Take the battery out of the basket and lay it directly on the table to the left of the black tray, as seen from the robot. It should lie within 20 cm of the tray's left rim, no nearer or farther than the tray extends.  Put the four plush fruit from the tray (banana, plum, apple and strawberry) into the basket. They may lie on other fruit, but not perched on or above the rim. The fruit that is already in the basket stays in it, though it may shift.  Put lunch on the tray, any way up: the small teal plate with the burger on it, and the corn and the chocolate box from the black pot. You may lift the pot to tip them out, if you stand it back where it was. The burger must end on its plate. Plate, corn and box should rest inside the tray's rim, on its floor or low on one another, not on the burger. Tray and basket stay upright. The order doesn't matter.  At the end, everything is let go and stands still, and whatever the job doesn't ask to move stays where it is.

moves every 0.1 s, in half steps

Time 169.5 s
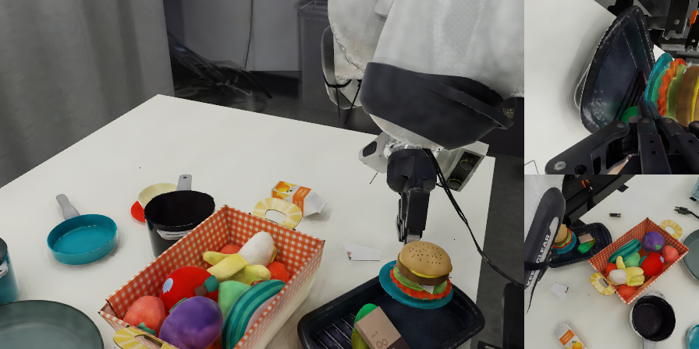C531 R557623389489554416495416447003e543525350

R523510486496484495497
R521506492499488494497
R520502498502492494497
R518500502502496494497
R515498502503498495497
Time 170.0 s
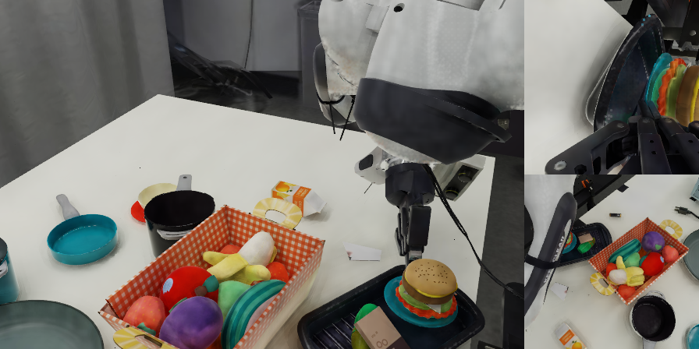C531 R559628387494556417497417444003e542527348

R514500504503498495497
R511498505
R507494504
R504490505
R504488505
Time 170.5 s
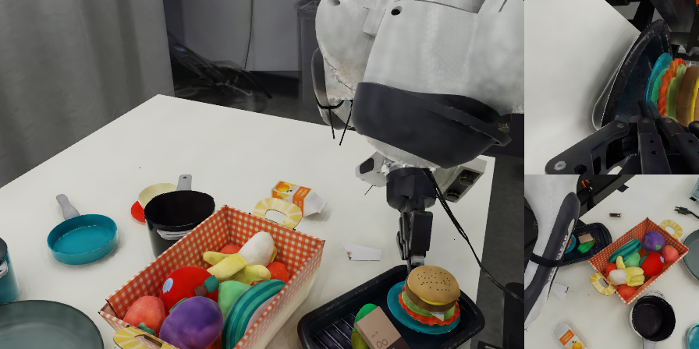C531 R560630387496558418497418442003e541527347

R503486507
R503486507
R503486507
R504486505
R501490503
R499494502
hold
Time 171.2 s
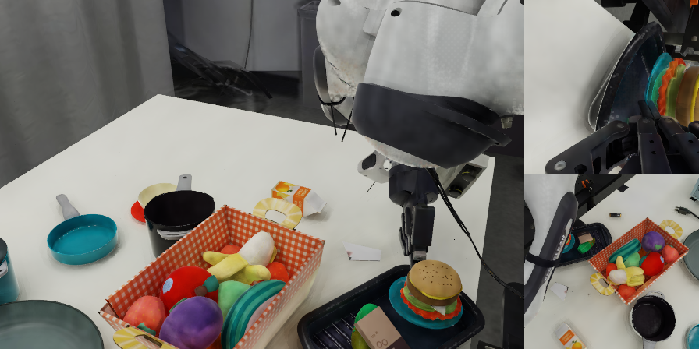C531 R560628387496557418496418443003e541527347

hold
hold
hold
hold
hold
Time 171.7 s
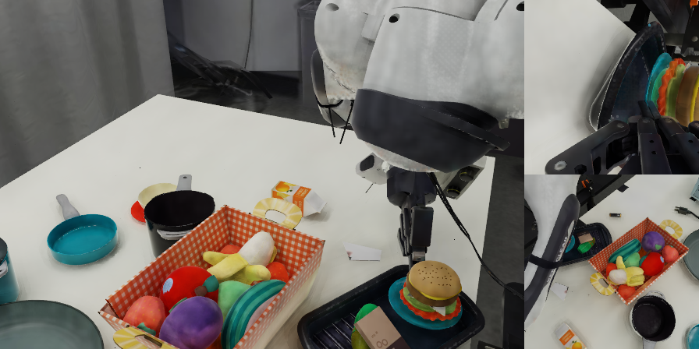C531 R560628388496557418496418443003e541528347

hold
R499506502504502500497
R499512502509502501497
R499520502513502499497
R499528502517502499497
R498534499519502500497
R499534494520502498497
R500528493515500498497
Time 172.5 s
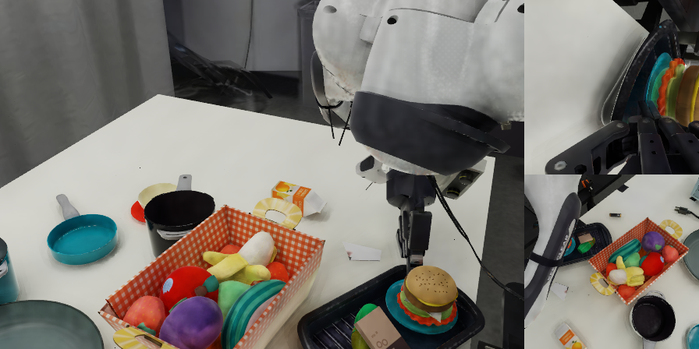C531 R560631389496561421496421439003e540528346

R502520494513500499497
R502516494510500499497
R502512497510502499497
R503502507509502501514
R505490515509502501509
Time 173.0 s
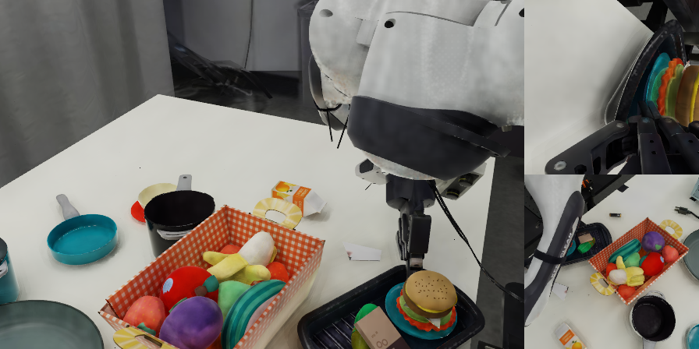C531 R560632389497563422496422437005e539528344

R503482521507502500509
R501476524506500502505
R497470524
R495462523
R494438525
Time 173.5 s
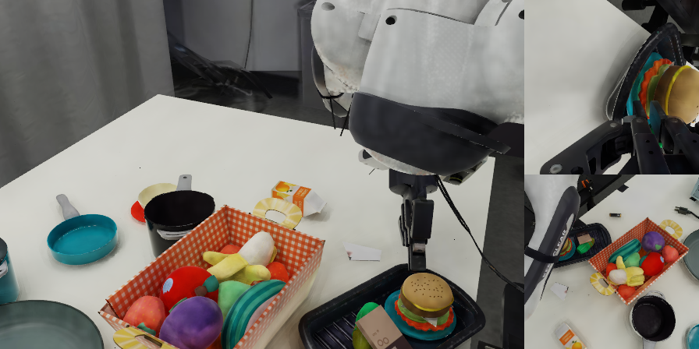C531 R561628394497566425495425434012e540526345

R494414525
R496390526
R496376526
R495388523496500502540
R494406517496500502540
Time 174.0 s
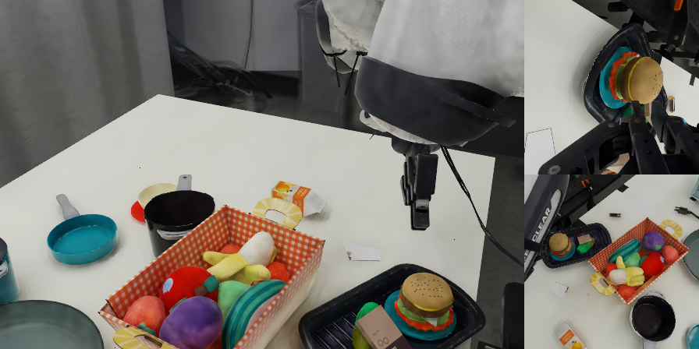C531 R561611399496567425496425434020e541520345

R495440508494500501540
R497466501496500500540
R498484496494500498540
R499490494495500497540
R499490494495500497538
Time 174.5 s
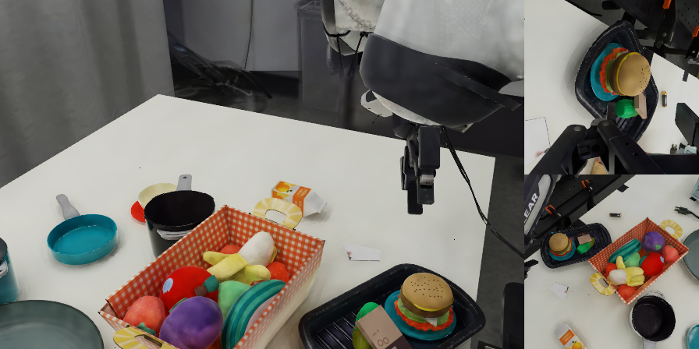C531 R561607400495566425496425434063e543517346

R499490494497498498529
R498492496496498500520
R494494498497500501511
R494494498
R497496501
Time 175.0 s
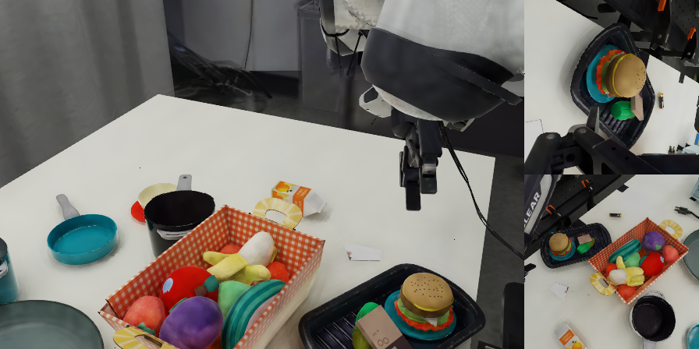C531 R561606399497565424495424435088e543516346

hold
hold
hold
hold
R500504500
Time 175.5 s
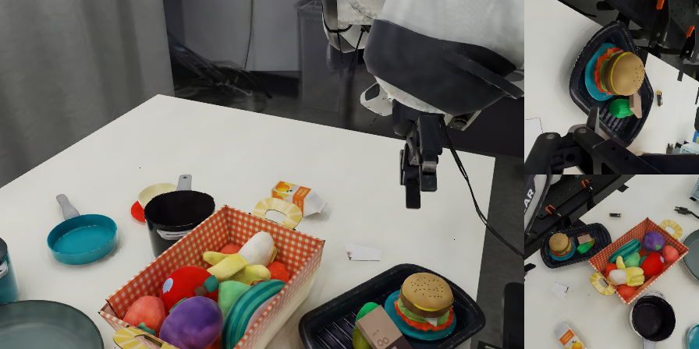C531 R560605399496565424496424435088e544515346

hold
hold
hold
hold
hold
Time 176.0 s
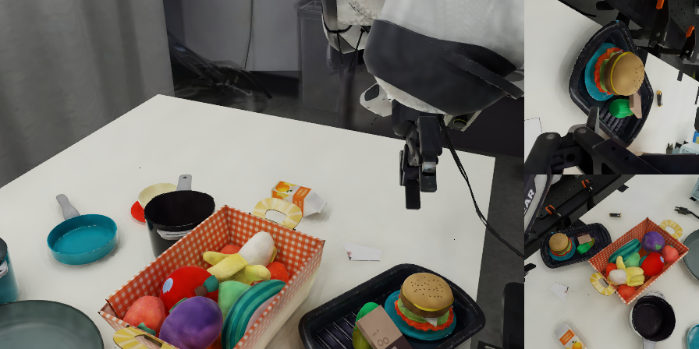C531 R560605399496565424496424436088e544515346

hold
hold
hold
hold
hold
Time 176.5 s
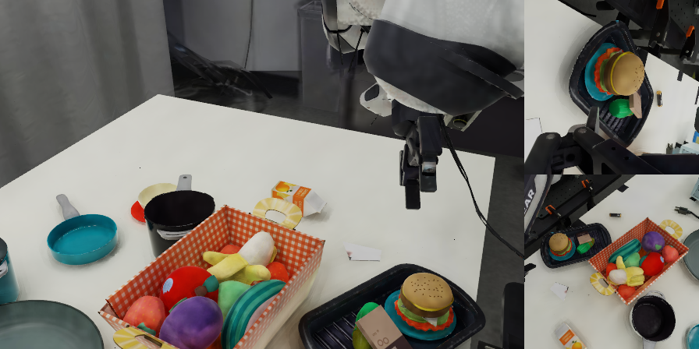C531 R560605399496565424496424436088e544515346

done
